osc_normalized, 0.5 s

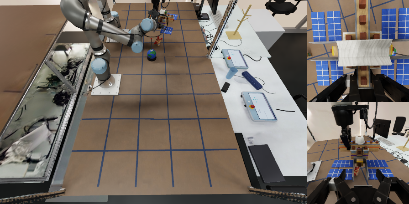R 465 12 334, 24 84 -48, 96 -29 -2, 86. L 458 196 314, 3 -2 -100, -29 -96 1, 32. Camera 434 -1131 991, -1 49 -87, 100 -1 -1

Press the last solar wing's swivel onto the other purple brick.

[0.018, -0.064, -0.042, -0.018, 0.000, 0.001, -0.95, 0.000, 0.000, 0.000, 0.000, 0.000, 0.000, 1.00]
